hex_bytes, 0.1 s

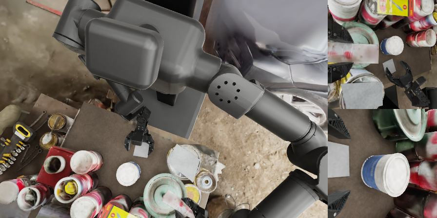R -145 1021 -16, -16 66 -73, -98 -3 19, 106. L 68 775 -211, -44 85 28, 53 0 85, 45. Camera 1069, 0 97 22, 100 0 0

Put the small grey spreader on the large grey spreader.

7D57E87F27FF7F98030A5800800800800800800BFC
